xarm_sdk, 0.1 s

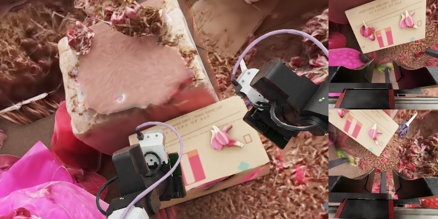R 220 -146 381, 47 19 -86, 38 -93 1, 57. L 264 140 324, 45 -25 -86, -47 -88 2, 59. Camera 2 3 1114, 49 6 -87, -46 -83 -31
right.set_servo_cartesian([219.7, -146.0, 381.0, 179.6, -30.4, 22.3])
right.set_gripper_position(553)
left.set_servo_cartesian([263.8, 140.3, 324.1, 179.0, -30.9, -27.6])
left.set_gripper_position(578)

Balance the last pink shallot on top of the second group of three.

right.set_servo_cartesian([219.5, -146.1, 381.0, 179.5, -30.4, 22.3])
right.set_gripper_position(563)
left.set_servo_cartesian([261.6, 143.5, 331.1, 179.8, -30.7, -26.0])
left.set_gripper_position(587)
